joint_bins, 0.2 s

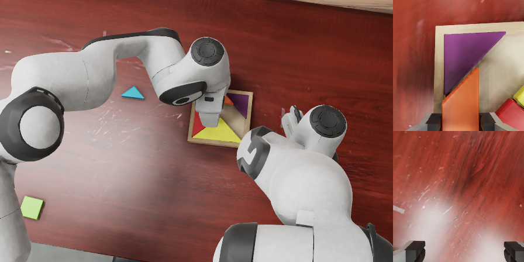R joints 31 14 -30 -146 19 158 94, 450 -239 102, 1 1 -100, -90 -43 -1, 76. L joints 25 63 -51 -100 65 137 74, 614 -14 30, 9 -8 -99, -99 -7 -9, 33. Camera 91 -64 1226, 33 6 -94, 19 -98 0

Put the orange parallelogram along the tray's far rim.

128 128 128 128 128 128 128 170 128 127 128 128 128 128 128 149
